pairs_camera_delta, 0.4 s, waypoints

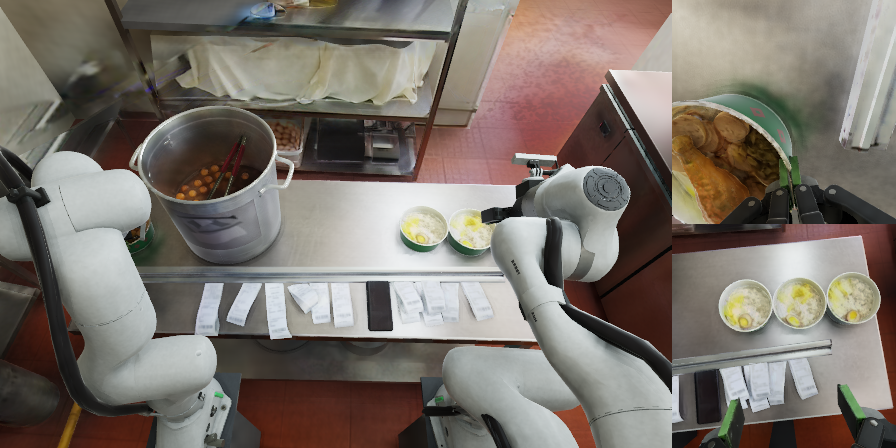R 396 -10 908, 0 13 99, 100 -1 0, 87. L -670 70 1237, -6 38 92, 22 91 -36, 4. Camera 1129, 2 -57 -82

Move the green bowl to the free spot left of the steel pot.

L: position x=+2 y=-2 z=-24 rotation rx=-0.4 ry=+0.0 rz=+0.0 grip=+52
